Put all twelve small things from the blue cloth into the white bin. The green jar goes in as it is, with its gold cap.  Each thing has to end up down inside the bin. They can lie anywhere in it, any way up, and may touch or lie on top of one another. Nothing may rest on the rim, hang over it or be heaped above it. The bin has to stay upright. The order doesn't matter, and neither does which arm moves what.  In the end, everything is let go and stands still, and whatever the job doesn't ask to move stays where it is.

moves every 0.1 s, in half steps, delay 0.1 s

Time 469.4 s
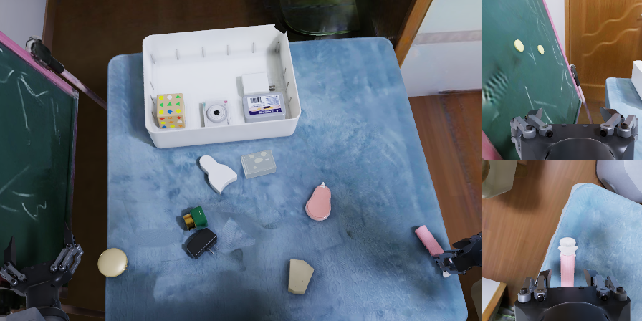C565 R594745316486595527411500454052e628586286 L407719322471530591595500530090e457708168

R495526513
R496520511502502501488
R497516509502502501488
R498508506500500500460
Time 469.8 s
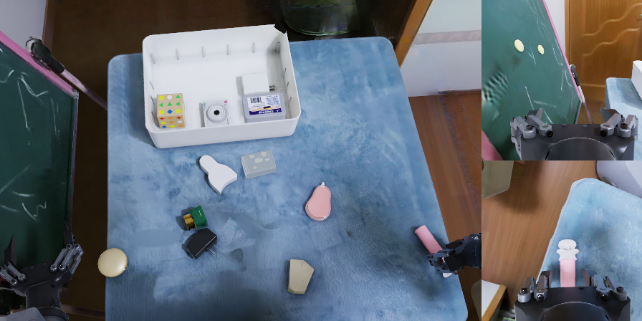C565 R594750317486595527411500455046e631592287 L407719322471530591595500530090e457708168

R498502506500500500460
R499498504500500500469
R499498502500500500477e494496506
R497488503500500500477
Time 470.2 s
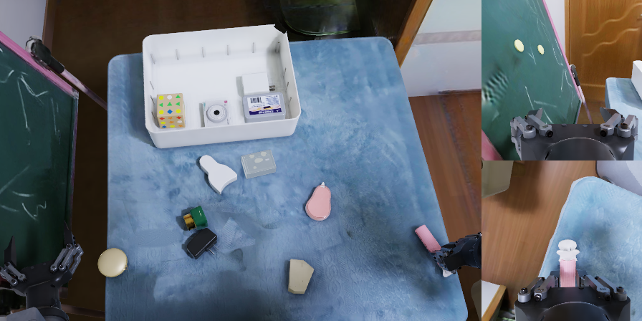C565 R594751318486595527411500455024e631593287 L407719322471530591595500530090e457708168

R497478503502500501477
R496458501
R498444499
R499462502
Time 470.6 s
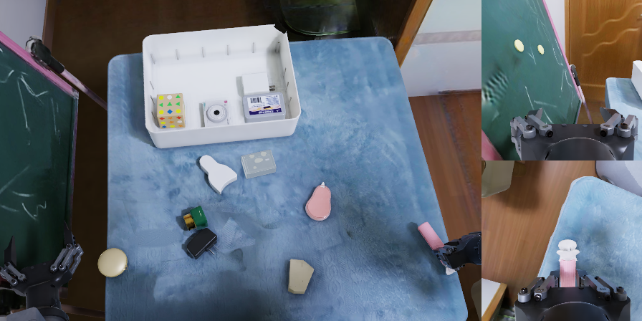C565 R594745318486595527411500455024e628588287 L407719322471530591595500530090e457708168

R498486499
R497498497
hold
hold
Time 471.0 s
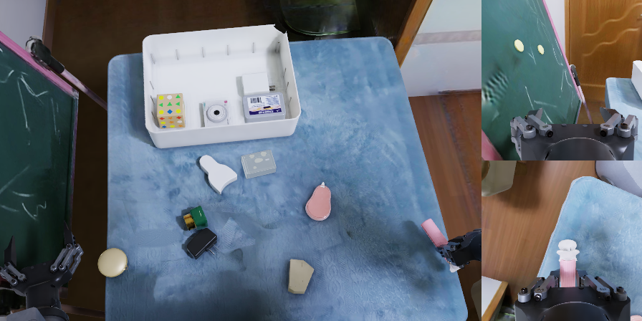C565 R593742318486595527411500455024e625581285 L407719322471530591595500530090e457708168

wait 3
R497474503
R494450506
R473436527501498498490
R450436544502496501490
R437452558506494502490
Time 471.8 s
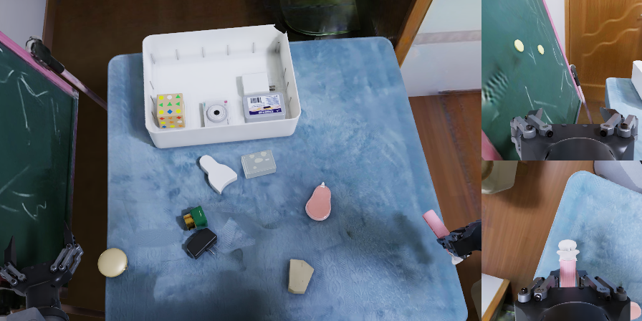C565 R590732321486595527411500455024e621575282 L407719322471530591595500530090e457708168

R443472552e490496511
R444484550e494508523
R449490552502496501490
R447494553
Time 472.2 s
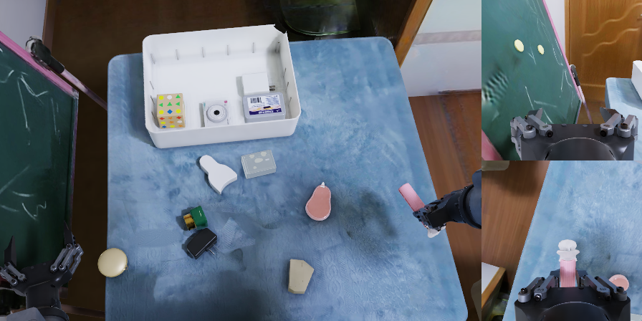C565 R579726332485595529412500453024e620574283 L407719322471530591595500530090e457708168

R448496551502496501490
R445496553
R447498553504498501490
R446498555e492528540
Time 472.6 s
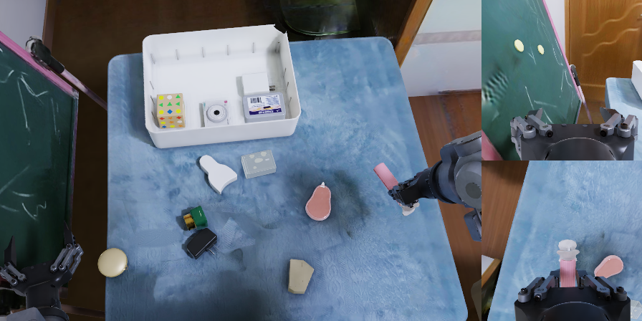C565 R568725342484594530413500451024e622580288 L407719322471530591595500530090e457708168

R448498551502498501490e484524543
R449498554504496501490
R447500553
R449500552502498501490
